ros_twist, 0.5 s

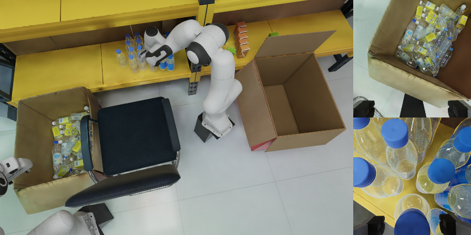R 578 -452 551, 21 1 -98, 5 -100 0, 60. L 325 534 689, -2 1 -100, -1 -100 -1, 78. Camera -223 -28 1734, 26 -22 -94, -63 -77 0

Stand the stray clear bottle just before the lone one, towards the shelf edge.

right_twist: {linear: {x: -0.002, y: 0.000, z: 0.007}, angular: {x: 0.00, y: 0.00, z: 0.00}}
right_gripper: {position: 0.000}
left_twist: {linear: {x: 0.000, y: 0.000, z: 0.000}, angular: {x: 0.00, y: 0.00, z: 0.00}}
left_gripper: {position: 0.078}
